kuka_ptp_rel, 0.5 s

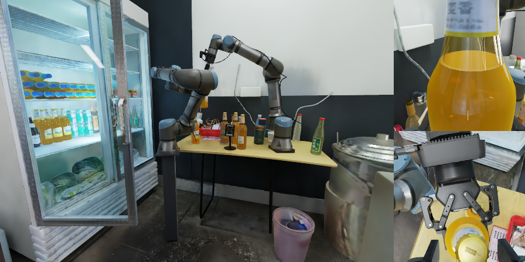R joints -11 -100 -52 -100 93 -6, 228 139 505, 3 34 -94, 100 -8 0, 62. L joints -60 -50 -119 -160 28 152, 232 133 375, 8 -97 -21, -100 -9 0, 70. Camera -1278 287 362, 98 -6 -20, -6 -100 -1

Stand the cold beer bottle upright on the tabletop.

R: PTP_REL {A1 0.02, A2 0.26, A3 -0.87, A4 0.78, A5 0.03, A6 0.15}
R: GRIP(0.0)
L: PTP_REL {A1 0.00, A2 0.00, A3 0.00, A4 0.00, A5 0.08, A6 0.03}
L: GRIP(29.8)
